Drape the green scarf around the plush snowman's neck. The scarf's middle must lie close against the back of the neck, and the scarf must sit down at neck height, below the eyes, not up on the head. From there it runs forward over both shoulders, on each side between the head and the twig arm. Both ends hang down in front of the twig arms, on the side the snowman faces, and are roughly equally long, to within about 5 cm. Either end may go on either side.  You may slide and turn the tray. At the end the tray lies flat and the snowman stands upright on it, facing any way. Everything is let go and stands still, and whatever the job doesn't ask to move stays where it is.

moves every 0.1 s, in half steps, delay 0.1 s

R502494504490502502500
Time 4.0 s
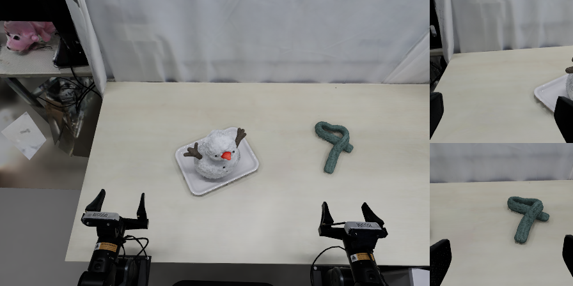C563 R589694304505529596600498496100 L438688311505523597599510493100

R504486510480504507500
R507476522471508511494
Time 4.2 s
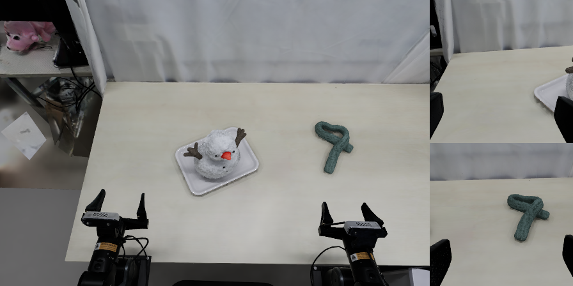C563 R589694304505533594600498496100 L438688311505523597599510493100

R510466532467510514494
R512468545463512514493
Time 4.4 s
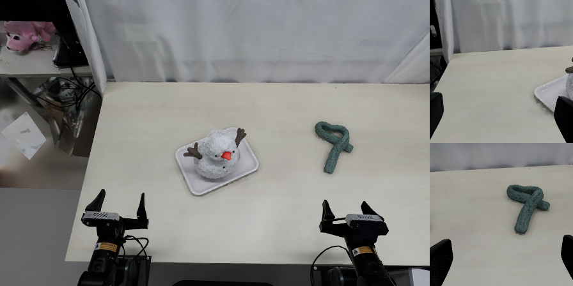C563 R590693306505544590600502493095 L438688311505523597599510493100

R513474553461514516500
R515486563461516516494
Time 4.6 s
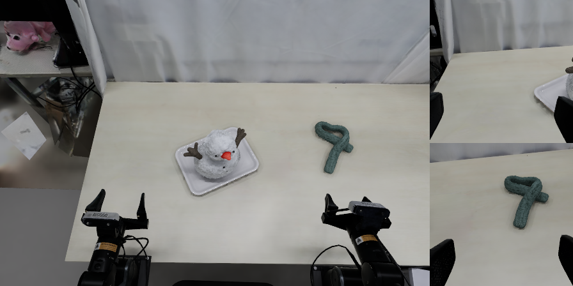C563 R591691310506555583599505490091 L438688311505523597599510493100

R517496569461518516500
R520508575461518512494
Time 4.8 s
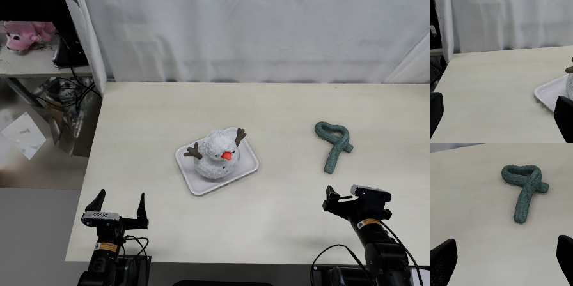C563 R592691315507565576598509484088 L438688311505523597599510493100

R522516579460518510500
R517512555472512505500
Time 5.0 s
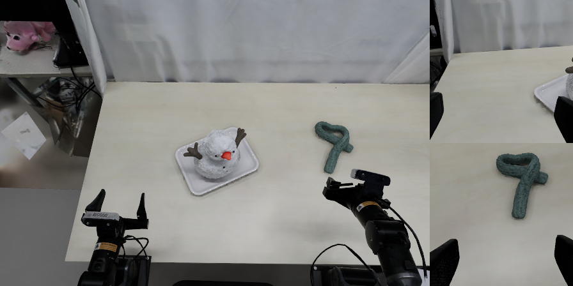C563 R593692321508574567597510478084 L438688311505523597599510493100

R519520553474512505500
R519532557472512505500
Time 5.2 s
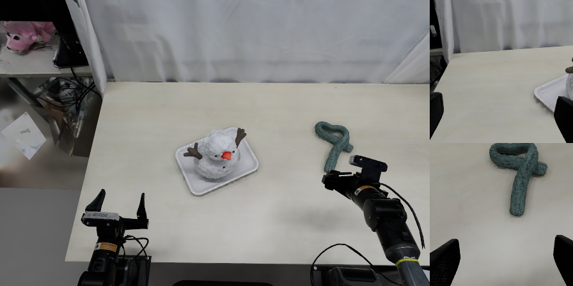C563 R594695325508579561596509474084 L438688311505523597599510493100

R519524555476512505500
R519536555476512505493
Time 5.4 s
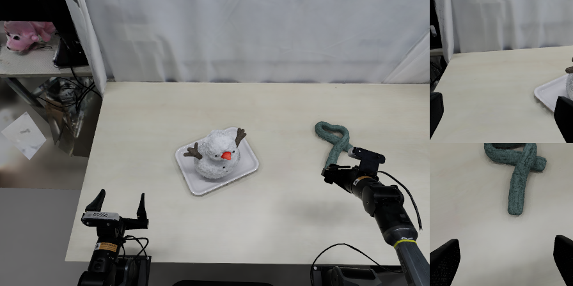C563 R595699330508585553595509470084 L438688311505523597599510493100

R521544555474514505493
R521546555476514503500
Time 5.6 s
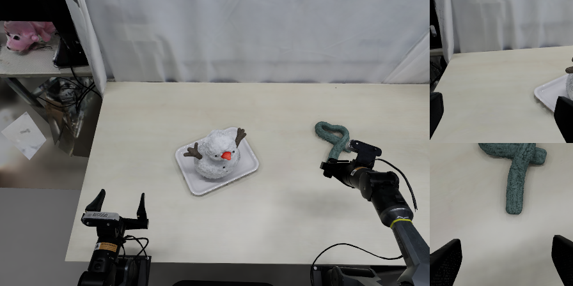C563 R596703334509588546594508466078 L438688311505523597599510493100

R520552551474514503495
R522558549474514503495
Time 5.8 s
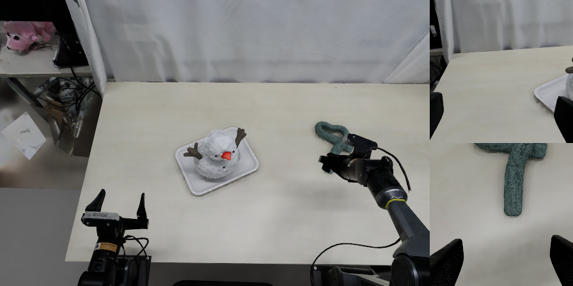C563 R597707338509592539592507462075 L438688311505523597599510493100

R522560545474514503500
R518542533482510501500
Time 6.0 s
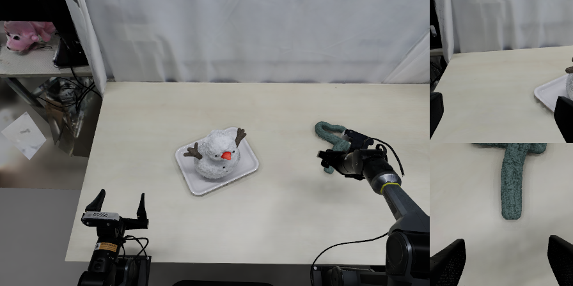C563 R598713341509595531591505458073 L438688311505523597599510493100

R515536525486508501500
R515534521488506501500
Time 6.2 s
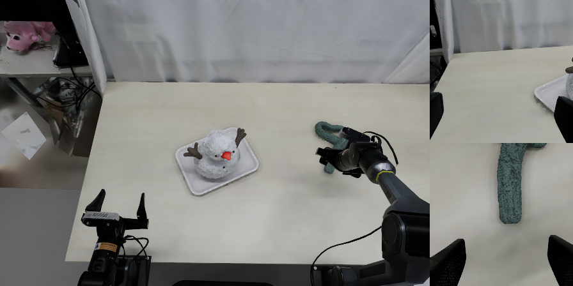C563 R599717343509596526590504456073 L438688311505523597599510493100

R515534519490506500500
R513528517490506498500
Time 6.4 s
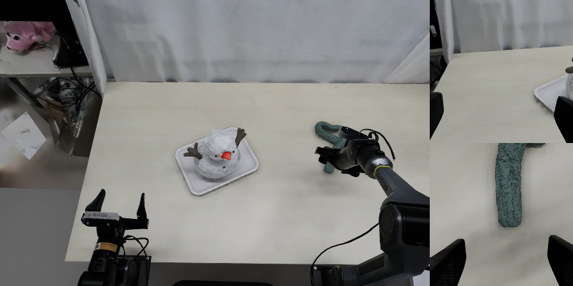C563 R600720344509597523589502455073 L438688311505523597599510493100

R511520516492506498500
R511514514494504498500
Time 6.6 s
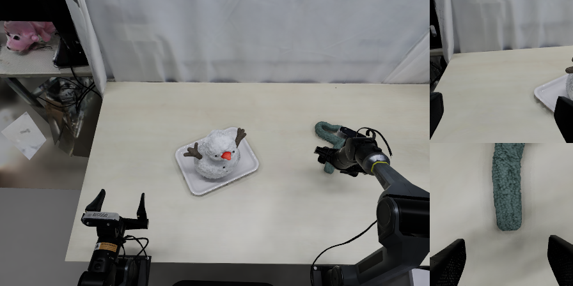C563 R600723345509598520588501453073 L438688311505523597599510493100

R511512512
R509512512496502498500
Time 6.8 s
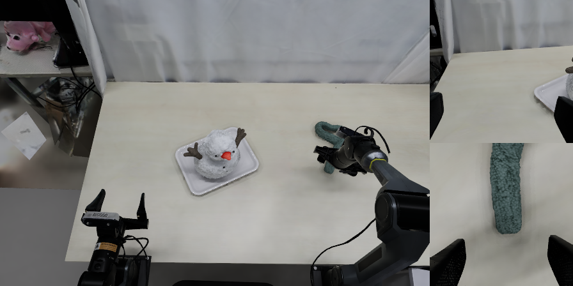C563 R600724345509598518588501453073 L438688311505523597599510493100

R511512514496502498500
R511512514496504500500
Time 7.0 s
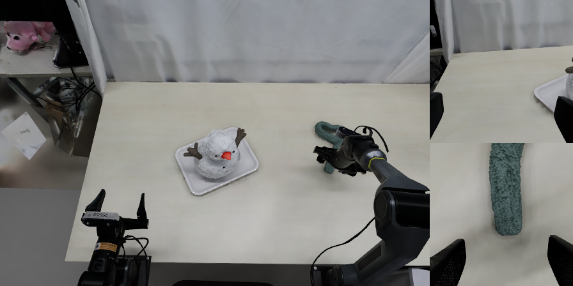C563 R601725346509598517588500452073 L438688311505523597599510493100

R508506510
R508500508
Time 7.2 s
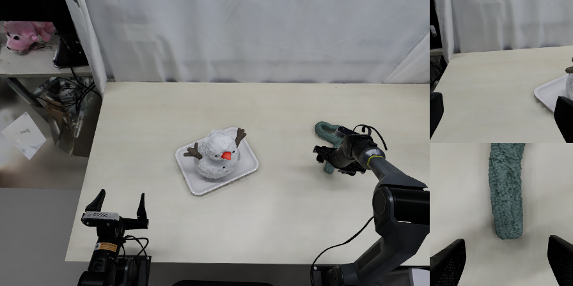C563 R601727346509598516588500452073 L438688311505523597599510493100

R506496506
R506496506
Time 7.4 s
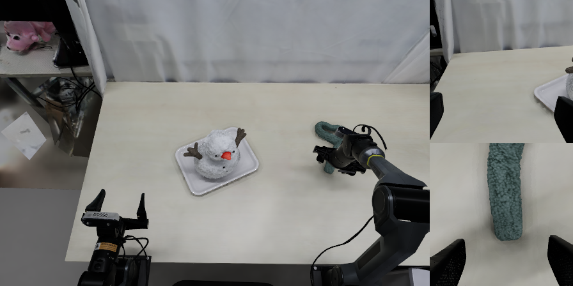C563 R601727346509598516588500452073 L438688311505523597599510493100

R506496506
R506496506
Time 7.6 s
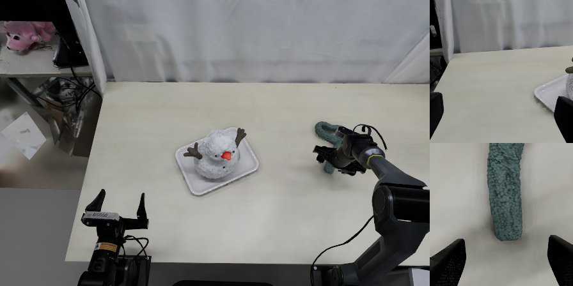C563 R601727347509598516587499451073 L438688311505523597599510493100

R504496504
hold
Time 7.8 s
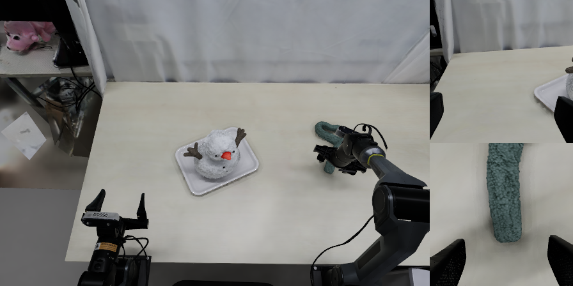C563 R602726347509598516587500451073 L438688311505523597599510493100

hold
hold
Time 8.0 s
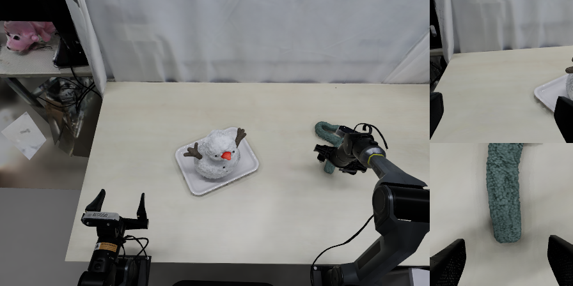C563 R602726347509598516587499451073 L438688311505523597599510493100

hold
R502518506500496498493
R504534510498494498493
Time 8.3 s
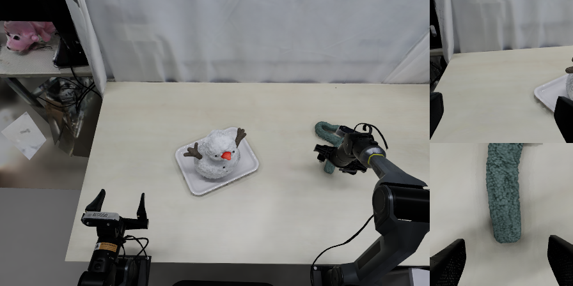C563 R602727347509598515587499451070 L438688311505523597599510493100

R504534510
R507530512502494500495
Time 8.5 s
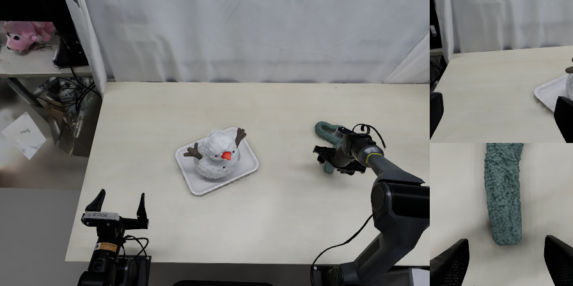C563 R602731347509599513587498451067 L438688311505523597599510493100

R507524514504492498495
R507524512504492498500
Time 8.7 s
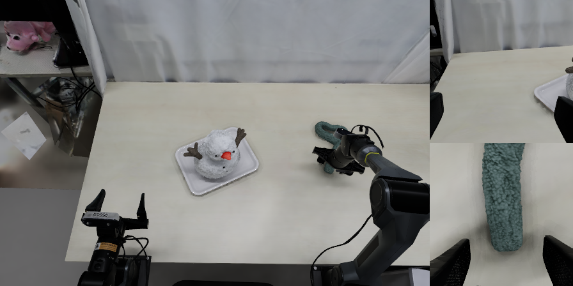C563 R603732348509599514588499452063 L438688311505523597599510493100

R502522510504494500500
R504518506502494498500
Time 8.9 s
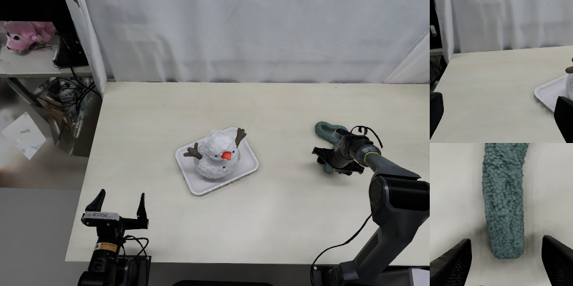C563 R603734349509599515588499453063 L438688311505523597599510493100

R504518504502492498500
R502520502500492498500
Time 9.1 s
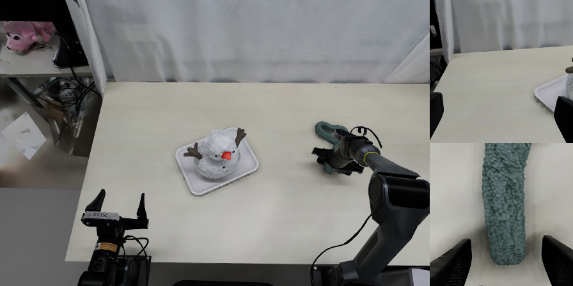C563 R603735349509598515588499453063 L438688311505523597599510493100

R502520502500492500500
R502514500500494500460
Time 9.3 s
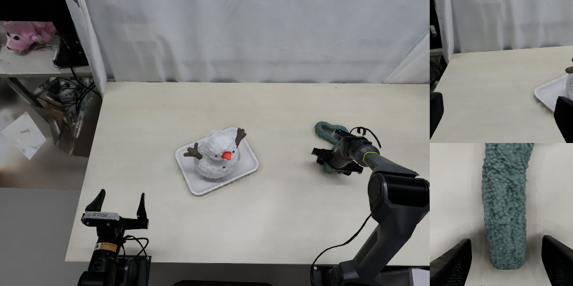C563 R603737349509598515589499454063 L438688311505523597599510493100

R502508502502496500460
R498502502502498500460
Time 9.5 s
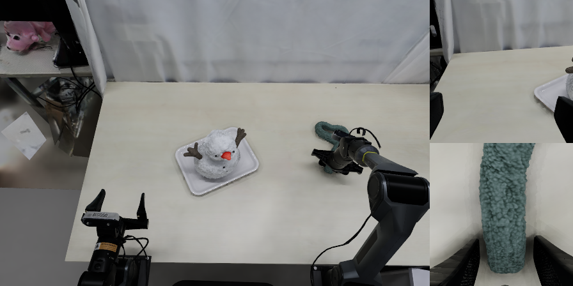C563 R604738349509599515589499455029 L438688311505523597599510493100

R498502500502498500471
R498502500502498500479
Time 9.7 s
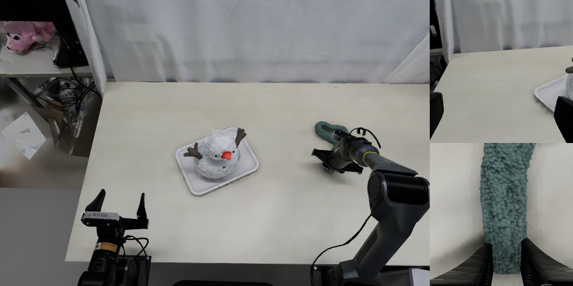C563 R604738349509599515589499455022 L438688311505523597599510493100

R498502500502498500479
R498502498500498500479
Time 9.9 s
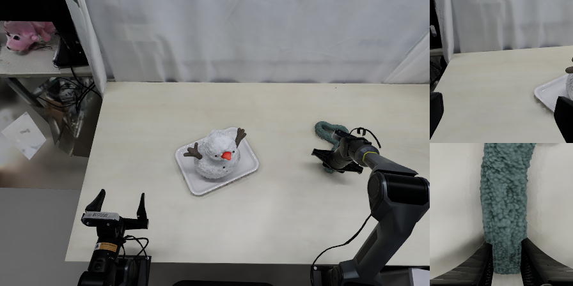C563 R604738350509598516589499455022 L438688311505523597599510493100

R498502496
R498502496
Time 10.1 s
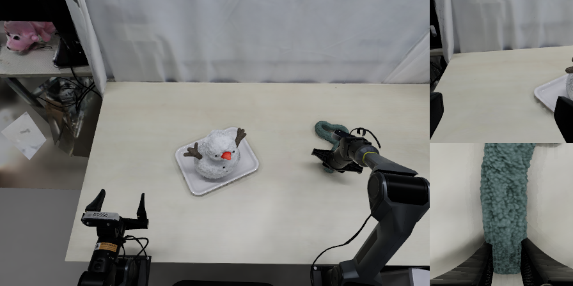C563 R604738350509598516590499456022 L438688311505523597599510493100

R498502496
hold
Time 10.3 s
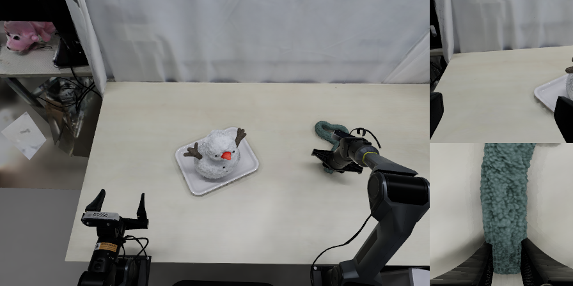C563 R604738350509598515590499456022 L438688311505523597599510493100

hold
hold
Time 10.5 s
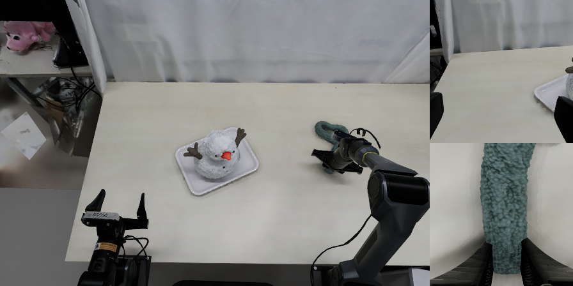C563 R604738349509598515590499456022 L438688311505523597599510493100

hold
R498470504506500500490 L512496501500508500500
R498440508512500499490 L524492505498514500500
R498444508510502500490 L522492505498512500500
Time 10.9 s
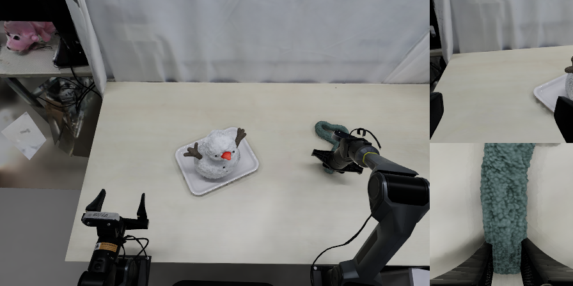C563 R604735350509598517590500456022 L440689311507524597599510490100

R496432506512502499490 L528486505500514498500
R496424504512502499490 L534480506502518498500
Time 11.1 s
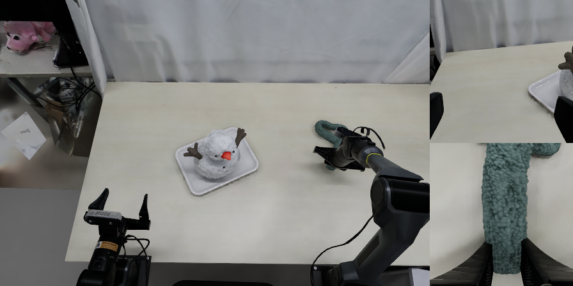C563 R604732350509598520590501456022 L441689311509525596599511488100

R494408504516502499490 L540476506502522498500
R494432502512500499490 L530478505502516498500
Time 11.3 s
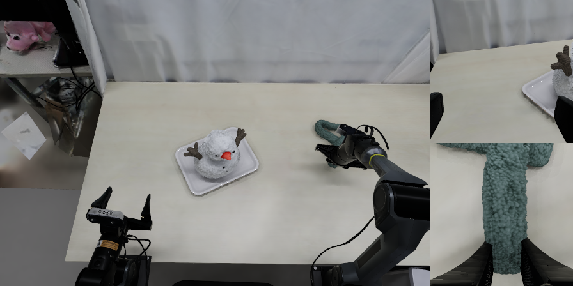C563 R604724351510596525589502455022 L444688311516525595598510481100

R492432500512500499490 L530478505502516498500
R490424498514498501490 L536480506500518498500
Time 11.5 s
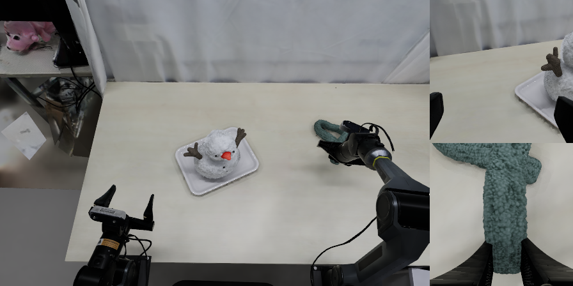C563 R603719351510596528589504455022 L446687311519525595597510477100

R488410497516498501490 L542478506500522498500
R490430498512498501490 L532478506500516498500
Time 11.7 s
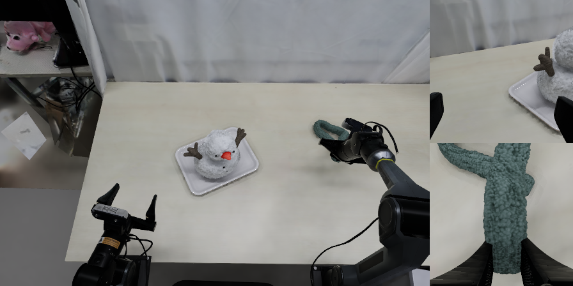C563 R602713351509594532590506456022 L449686312525526593595510472100

R488430495512498499490 L534478506500516496500
R486420495516496499490 L538478506500518496500
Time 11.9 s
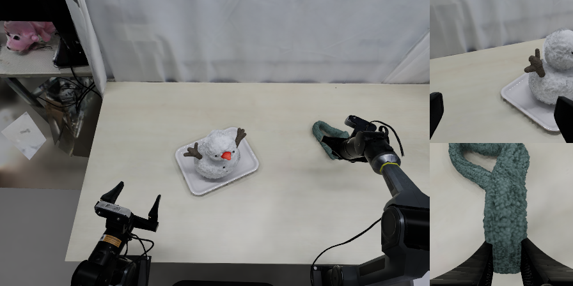C563 R602709350509594534590507456022 L452686312529527592594510468100

R482404493520496499490 L546476506500520496500
R486424495516496499490 L536478504502516498500
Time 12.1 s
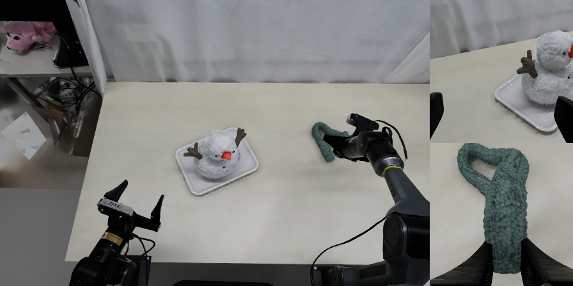C563 R601702350509592539590509458022 L455685312534528590592509462100

R484426491514496499490 L538478504500516498495
R481420489516494499490 L542478504500518498495
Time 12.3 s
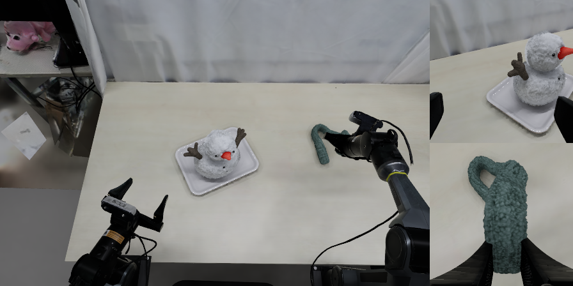C563 R599697349509590542591510459022 L458684312538528588590510458098

R479406487520492499490 L550476506500520498500
R484422493516494499490 L540480504500514498500
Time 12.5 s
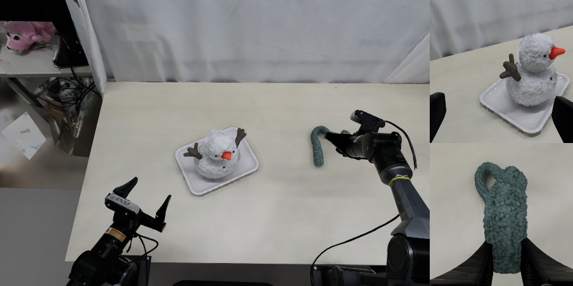C563 R598691347508589546591512461022 L461683313543529586588509453096

R481422487516494499490 L542480506500514496500
R479418481518492499490 L548480506500516496500
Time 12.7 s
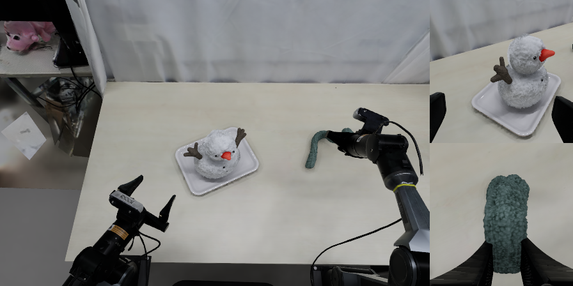C563 R596686346507587549592513463022 L464682313546530584586509449096

R475406475520490499490 L558478505500520498500
R479424483516492499490 L544478504500514498500
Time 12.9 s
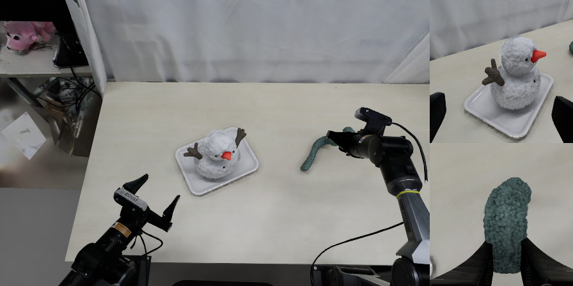C563 R595680344506585553593514466022 L468681313551530580583508444096

R477426481516490499490 L548480504500516498500
R475422475518488499490 L558482503498518498500
